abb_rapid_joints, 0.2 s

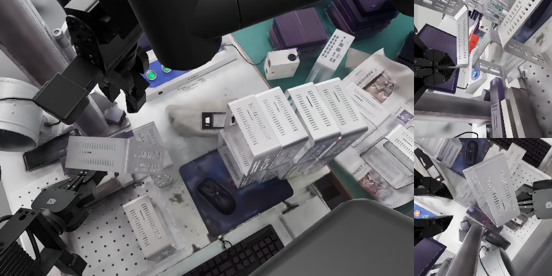R joints 60 -162 -75 -98 -37 44 63, 480 51 315, 14 13 -98, 85 50 18, 34. L joints 2 59 -3 -131 -104 -40 0, 438 144 207, 60 -66 -46, 60 75 -29, 3. Camera 157 50 811, 33 -19 -93, -49 -87 0
T_ROB_R: MoveAbsJ [60.2,-162.0,-74.9,-98.5,-37.2,43.8,62.7], vmax, fine, tool0;
T_ROB_R: g_MoveTo 33.5;
T_ROB_L: MoveAbsJ [2.4,58.8,-2.6,-130.9,-103.7,-40.3,0.0], vmax, fine, tool0;
T_ROB_L: g_MoveTo 3.1;

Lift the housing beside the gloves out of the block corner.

T_ROB_R: g_MoveTo 34.1;
T_ROB_L: MoveAbsJ [-4.0,57.8,-9.8,-129.5,-115.2,-37.7,7.4], vmax, fine, tool0;
T_ROB_L: g_MoveTo 0.0;
